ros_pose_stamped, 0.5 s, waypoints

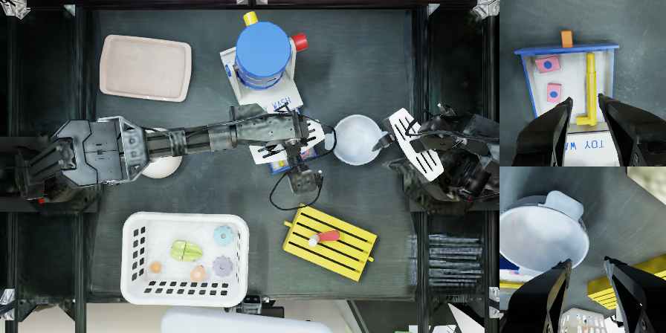R 41 -291 98, -14 22 -97, -85 -53 0, 32. L 64 -69 74, -11 -5 -99, -35 94 -1, 26. Camera 8 16 870, 1 -1 -100, 0 -100 1
right_pose: {position: {x: 0.0406, y: -0.2907, z: 0.0979}, orientation: {x: -0.868, y: 0.479, z: 0.116, w: 0.063}}
right_gripper: {position: 0.0324}
left_pose: {position: {x: 0.0644, y: -0.0694, z: 0.0737}, orientation: {x: 0.179, y: -0.982, z: 0.013, w: 0.058}}
left_gripper: {position: 0.0264}

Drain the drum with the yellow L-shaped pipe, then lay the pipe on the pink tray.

right_pose: {position: {x: 0.0408, y: -0.2905, z: 0.0981}, orientation: {x: -0.868, y: 0.479, z: 0.116, w: 0.063}}
right_gripper: {position: 0.0321}
left_pose: {position: {x: 0.0839, y: -0.0537, z: 0.0703}, orientation: {x: 0.184, y: -0.979, z: 0.014, w: 0.087}}
left_gripper: {position: 0.0275}
